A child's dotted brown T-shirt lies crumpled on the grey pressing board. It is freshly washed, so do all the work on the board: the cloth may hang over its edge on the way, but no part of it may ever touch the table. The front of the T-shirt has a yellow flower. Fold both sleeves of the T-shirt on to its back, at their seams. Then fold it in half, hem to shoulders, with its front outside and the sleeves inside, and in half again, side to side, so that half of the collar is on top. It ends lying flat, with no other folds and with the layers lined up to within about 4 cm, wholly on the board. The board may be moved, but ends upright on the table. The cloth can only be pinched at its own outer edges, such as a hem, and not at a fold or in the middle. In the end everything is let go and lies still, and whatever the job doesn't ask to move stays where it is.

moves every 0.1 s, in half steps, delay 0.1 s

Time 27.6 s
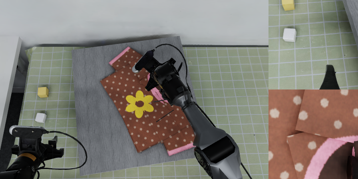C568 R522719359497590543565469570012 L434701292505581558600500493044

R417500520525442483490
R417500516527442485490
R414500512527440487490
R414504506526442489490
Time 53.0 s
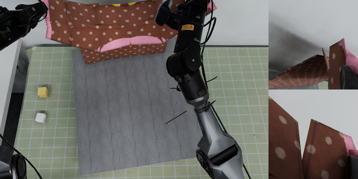C568 R544624377525492597514402488012 L446624357548535581570429490012

R509534474498526496490 L512520463497500522490
R511548473496520504490 L514530461495502524490
R515550473496514510490 L512540465493504524490
R517554473497508516490 L511550471491506522490
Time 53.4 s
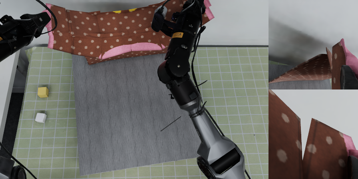C568 R543630374534493594510401489012 L447629352543543579577437493011

R517556475497504518490 L511554473489508523490
R516558467495502518490 L512558465489508523490
R518560461493502518490 L514558457489506523490
R523554445489504517490 L517552441489504519490
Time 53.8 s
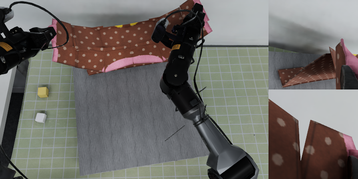C568 R545640369533499594519402493012 L448639348540554574584445494011

R527548433487504515490 L519546429489502517490
R527544427487504513490 L520542423489502515490
R527546427487504513490 L520542423489502513490
R527554427485506515490 L520546423491500512490
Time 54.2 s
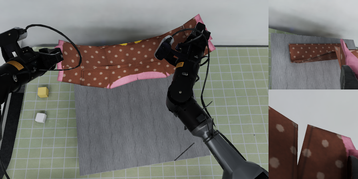C568 R547647358532508594526403500012 L451648337536562570588453496011

R527558429485506515490 L518550423491498512490
R524544449488506511490 L513536445494498508490
R522544451490506510490 L512538447494500510490
R523552445491506512490 L513546443495500512490
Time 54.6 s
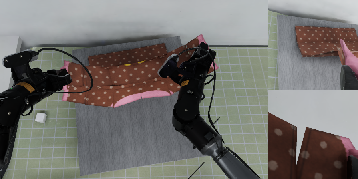C568 R550654348530517594532405507012 L454655327531568567591459499011

R525562437489506515490 L515556435495500514490
R522546455490508510490 L510540451496498510490
R522546455490508510490 L508540454496498510490
R522550449490508510490 L512546447496498510490
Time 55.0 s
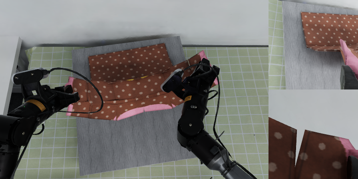C568 R552661339529523593538408511012 L456662318526572565594465500011

R525562439489508513490 L515558435495498512490
R522546455490508508490 L508542454496498508490
R522546455490508508490 L508542454494498506490
R520550447488508507490 L510546447494498506490
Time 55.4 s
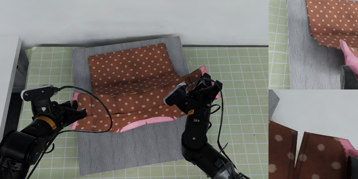C568 R554669331528530591544411516012 L459670310522575563595470502011

R521562437484510509490 L515558437490498506490
R520546455488510505490 L508542454492498504490
R520548455488510505490 L506544456492498504490
R520554449486510507490 L508552448490498504490
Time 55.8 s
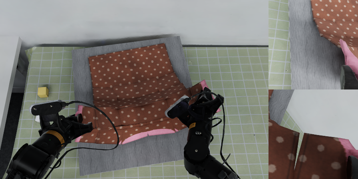C568 R555676323527537589548415521012 L462677302520577560596473503011

R521562441482510507490 L511564439486496505490
R518574447478514507490 L510576447482494509490
R514580455476514507490 L508582456478492511490
R512574465478514507490 L504574466480494511490
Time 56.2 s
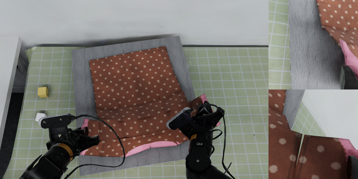C568 R556685315527546585553420527012 L465687294518581556597475506011

R507580474478514505490 L503580478481494515490
R501584482478514505490 L503588486481494517490
R497584486478512503490 L504584490483494517490
R492576490482512503490 L508572494487494517490
